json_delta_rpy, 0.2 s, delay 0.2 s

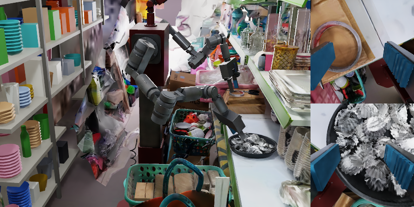R 441 -300 70, 45 38 -81, 59 -80 -5, 55. L 447 138 162, 29 -3 -96, -42 -90 -10, 61. Base. Camera 249 -1894 792, -12 93 -34, 99 13 0

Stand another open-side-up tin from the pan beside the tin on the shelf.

{"right": {"position": {"x": 1.6, "y": 0.7, "z": -4.2}, "rotation": {"roll": 0.0, "pitch": -0.2, "yaw": 0.0}, "grip": 0.74}}
